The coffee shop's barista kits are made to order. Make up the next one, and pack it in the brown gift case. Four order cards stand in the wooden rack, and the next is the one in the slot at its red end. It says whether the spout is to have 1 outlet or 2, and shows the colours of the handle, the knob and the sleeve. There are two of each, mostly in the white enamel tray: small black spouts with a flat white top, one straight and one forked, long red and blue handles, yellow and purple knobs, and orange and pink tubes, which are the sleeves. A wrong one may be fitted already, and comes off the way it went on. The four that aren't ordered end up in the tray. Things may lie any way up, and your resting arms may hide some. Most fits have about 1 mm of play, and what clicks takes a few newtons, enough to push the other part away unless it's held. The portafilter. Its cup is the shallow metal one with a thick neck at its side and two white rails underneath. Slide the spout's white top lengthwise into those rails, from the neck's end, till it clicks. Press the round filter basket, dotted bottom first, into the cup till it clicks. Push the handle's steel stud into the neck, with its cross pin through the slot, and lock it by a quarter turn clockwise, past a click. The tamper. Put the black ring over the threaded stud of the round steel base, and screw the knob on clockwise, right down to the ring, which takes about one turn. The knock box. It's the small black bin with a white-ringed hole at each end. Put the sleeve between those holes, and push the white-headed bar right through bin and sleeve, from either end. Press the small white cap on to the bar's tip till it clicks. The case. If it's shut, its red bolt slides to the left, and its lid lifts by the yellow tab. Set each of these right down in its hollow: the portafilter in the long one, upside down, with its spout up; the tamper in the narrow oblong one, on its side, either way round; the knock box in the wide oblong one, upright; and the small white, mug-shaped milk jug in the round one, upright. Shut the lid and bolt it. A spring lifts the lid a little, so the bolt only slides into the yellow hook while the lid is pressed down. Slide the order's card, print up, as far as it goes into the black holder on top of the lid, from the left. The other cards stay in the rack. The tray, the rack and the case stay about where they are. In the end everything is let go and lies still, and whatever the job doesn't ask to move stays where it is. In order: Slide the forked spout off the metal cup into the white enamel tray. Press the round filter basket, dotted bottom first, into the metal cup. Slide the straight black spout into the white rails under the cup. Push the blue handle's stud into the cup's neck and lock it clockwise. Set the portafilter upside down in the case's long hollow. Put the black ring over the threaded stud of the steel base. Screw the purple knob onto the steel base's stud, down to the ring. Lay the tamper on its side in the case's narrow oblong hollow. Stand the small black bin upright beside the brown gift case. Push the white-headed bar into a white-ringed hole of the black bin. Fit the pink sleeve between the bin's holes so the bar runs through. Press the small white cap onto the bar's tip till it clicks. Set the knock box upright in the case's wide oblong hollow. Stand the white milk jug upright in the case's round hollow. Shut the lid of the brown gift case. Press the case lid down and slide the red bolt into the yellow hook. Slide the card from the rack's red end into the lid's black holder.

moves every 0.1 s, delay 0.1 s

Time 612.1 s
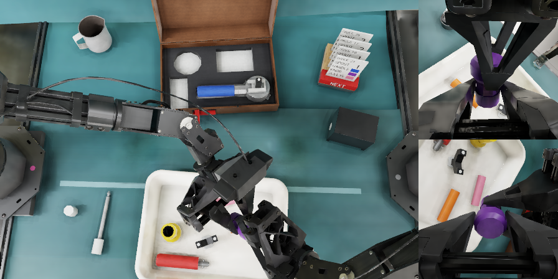C573 R507659261447577536456439566037 L507664262545561434430478432028

L500500500500500501512
L499502500
R500498498 L498492512501499499500
R499498498 L497482523501496497500
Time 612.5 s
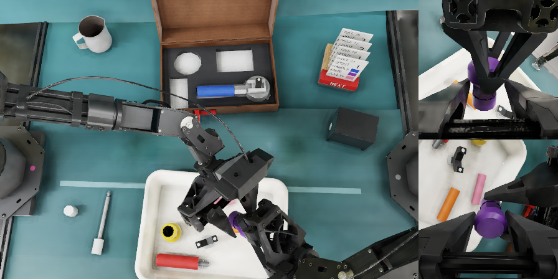C573 R508660262448577536456439566037 L507663261545560434429478433041

R499498498 L492476530501496497500
L486477533501497499500
R502498497501498499490 L482493521500501503500
R504498496502496498490 L481505508500504506500
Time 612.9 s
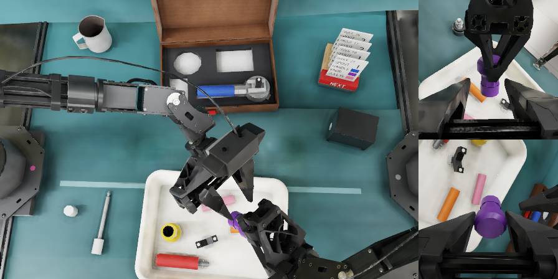C573 R508660262448577536456439566037 L505653270549558435430482431041

R510501494508486491490 L486511502500503506500
R515504491512476484490 L491510501500501504500
R520506489514470481490 L495508503
R521505490513470481490 L495508503
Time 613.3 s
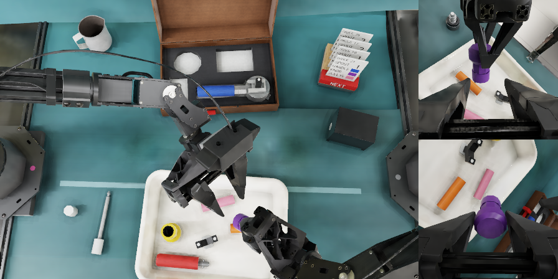C573 R511663260453581534431442544037 L502654269545559433428479433041

R522504490512469481490 L496507503
R521504490512468482490 L496507503
R522503489510468482490 L497506503
R523504489510467482490 L498504503
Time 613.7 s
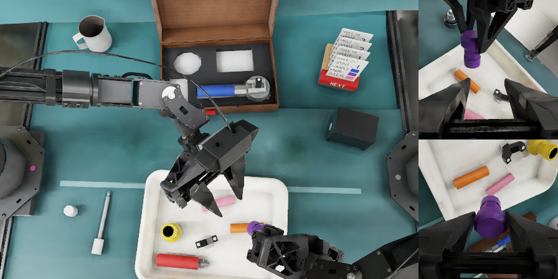C573 R518665257461587530409458502037 L501655269544560433429478433041

R523504489509467483490 L500502502
R523503489508467483490 L500501502
R523503489508466483490
R523503489507465483490
